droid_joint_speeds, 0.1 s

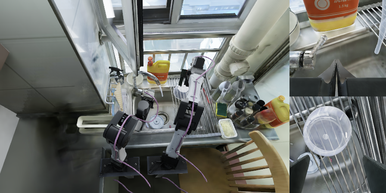R joints -21 115 103 -49 -2 -3, 439 -305 130, 46 -15 -88, -31 -95 0, 87. L joints -29 103 31 64 -8 -1, 401 -63 90, 92 -36 -13, -36 -93 -1, 0. Camera -114 -4 982, 50 -2 -87, -4 -100 0

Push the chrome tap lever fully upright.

[0.06, 0.26, 0.34, -0.22, 0.03, 0.04, 0.00, 0.06, 0.19, 0.32, -0.12, 0.06, 0.01, 1.00]
